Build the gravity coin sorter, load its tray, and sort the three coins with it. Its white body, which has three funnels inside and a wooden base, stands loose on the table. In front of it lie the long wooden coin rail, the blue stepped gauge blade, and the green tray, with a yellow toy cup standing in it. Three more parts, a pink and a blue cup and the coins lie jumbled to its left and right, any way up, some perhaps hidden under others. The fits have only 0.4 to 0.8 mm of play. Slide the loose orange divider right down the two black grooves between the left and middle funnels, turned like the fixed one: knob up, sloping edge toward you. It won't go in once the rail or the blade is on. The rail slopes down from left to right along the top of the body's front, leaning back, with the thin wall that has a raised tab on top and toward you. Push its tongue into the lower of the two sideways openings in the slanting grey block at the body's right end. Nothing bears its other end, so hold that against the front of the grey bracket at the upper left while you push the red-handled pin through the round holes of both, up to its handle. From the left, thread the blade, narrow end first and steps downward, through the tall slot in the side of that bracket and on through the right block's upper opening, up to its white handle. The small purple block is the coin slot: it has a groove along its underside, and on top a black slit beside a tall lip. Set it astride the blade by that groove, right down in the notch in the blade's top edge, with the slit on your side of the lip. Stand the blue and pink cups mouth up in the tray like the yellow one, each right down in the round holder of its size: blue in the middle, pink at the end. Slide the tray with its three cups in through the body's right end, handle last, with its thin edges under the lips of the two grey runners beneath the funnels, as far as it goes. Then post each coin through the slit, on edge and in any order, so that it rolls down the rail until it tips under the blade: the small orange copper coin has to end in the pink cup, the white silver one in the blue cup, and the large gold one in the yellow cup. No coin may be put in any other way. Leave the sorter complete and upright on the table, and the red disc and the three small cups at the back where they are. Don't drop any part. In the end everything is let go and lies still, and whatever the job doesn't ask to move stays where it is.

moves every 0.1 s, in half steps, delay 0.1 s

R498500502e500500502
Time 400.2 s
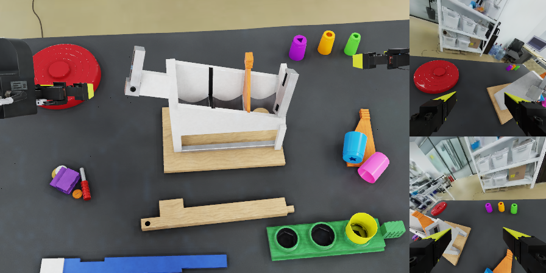C559 R577664388445564553583537541085e652572264 L443670375547566558588461473085e368587245

R494504504496498500500e496502506
R485508509492498497500e493504512
R477508517490498497500e489506517
R471516518486496495500e484510525
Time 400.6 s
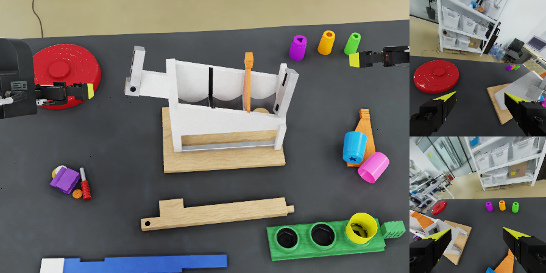C559 R575665389445567550583538541085e651572265 L443670375547566558588461473085e368587245

R467520522482496495500e482512529
R462518526480496495500e480516535
R460520527478498495500e477520539
R460520527476498492500e475524542
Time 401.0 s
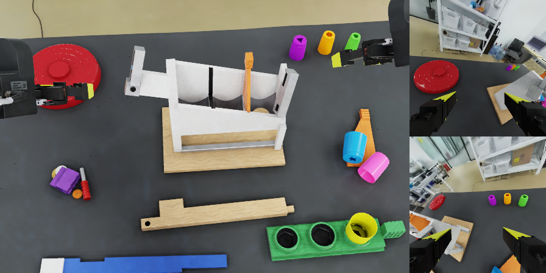C559 R569670391446575540584540538085e648574269 L443670375547566558588461473085e368587245

R460524525473498490500e473528544
R460524523473500490500e473532546
R465522522471502490500e473536548
R469526516469502490500e473540550
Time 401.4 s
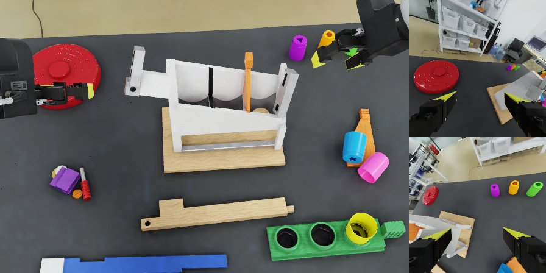C559 R562676394453586520587541528085e643580278 L443670375547566558588461473085e368587245

R475522514469504490500e473546550
R483524511467506488500e475550550
R490524505467508488500e475552548
R496522502467510488500e475556546
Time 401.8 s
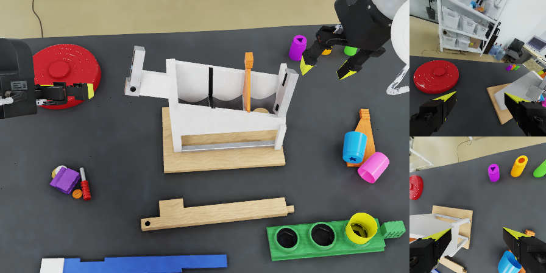C559 R559682394463593498592537514085e638588287 L443670375547566558588461473085e368587245

R504522496465512488500e477558545
R512522493465512488500e479560543
R521522487467512488500e481562539
R525522484467514490500e484562535
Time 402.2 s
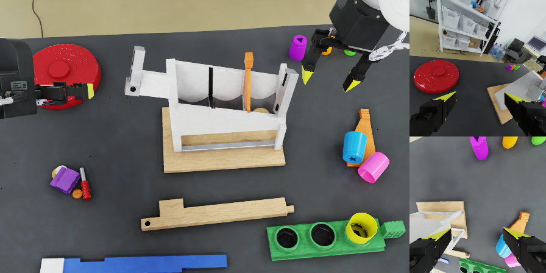C559 R561686391472593478596529500085e634597294 L443670375547566558588461473085e368587245

R529520480467514490500e484562533
R535520478467512490500e484560529
R534520476469512490500e486558525
R536520476471512490500e489554521
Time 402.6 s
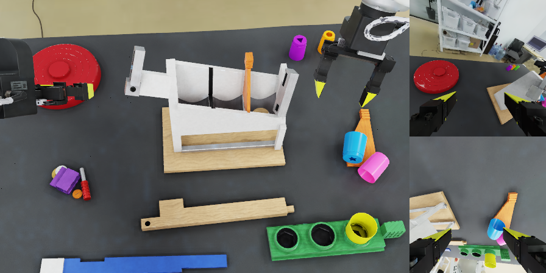C559 R570690383479587455598515484085e631609301 L443670375547566558588461473085e368587245

R534518474474510492500e493550518
R532516476476510492500e495544514
R528512476478508495500e495538512
R521512481484506497500e495530510
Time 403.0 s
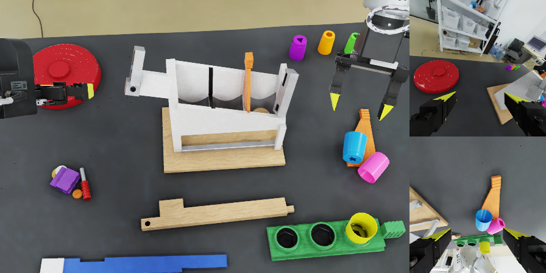C559 R577692377482579441597504476085e629618304 L443670375547566558588461473085e368587245

R517510487488504497500e498522506
R512506493492504497500e498514504
R502504498e500508502
hold
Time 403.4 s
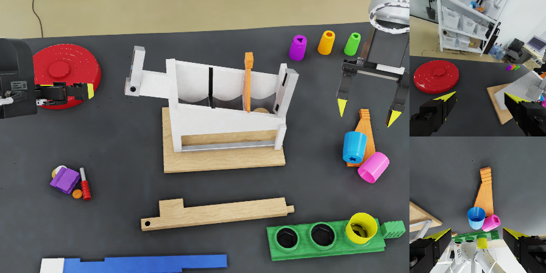C559 R580694375482575436596500473085e629622305 L443670375547566558588461473085e368587245

hold
hold
hold
R499522492500500500481
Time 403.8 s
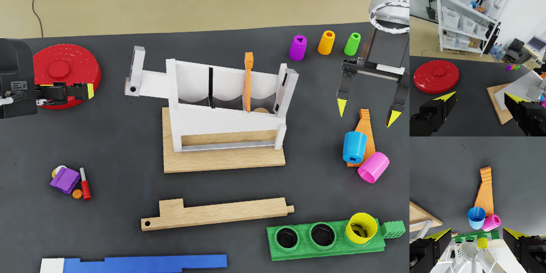C559 R580694375481574436596500472085e629622305 L443670375547566558588461473085e368587245

R495540486500500500481
R501530486498498500490
R501528486
R499528492
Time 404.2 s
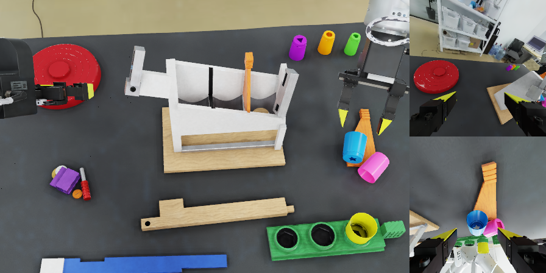C559 R579699373481574435596500473067e632623305 L443670375547566558588461473085e368587245

R499530488
R501520492
R502514494
R500514498
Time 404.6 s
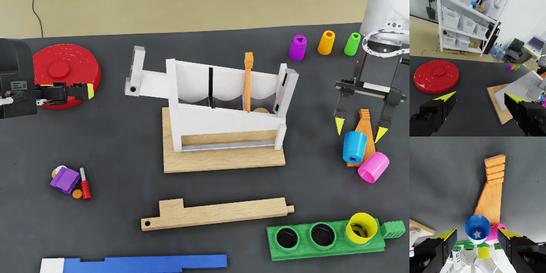C559 R579703371482574435596500473067e633624304 L443670375547566558588461473085e368587245

R502514496
R500514496
R500514496
R502512496
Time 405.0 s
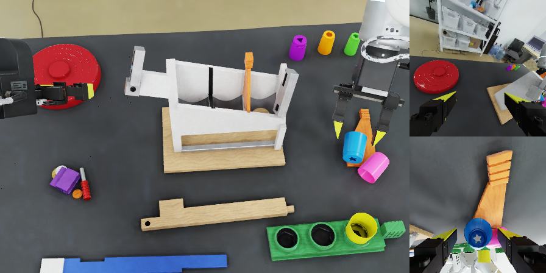C559 R578706370481574435596500473067e634625304 L443670375547566558588461473085e368587245

R502512496
R502508500
R502504500502502500465
R502502502502502500465
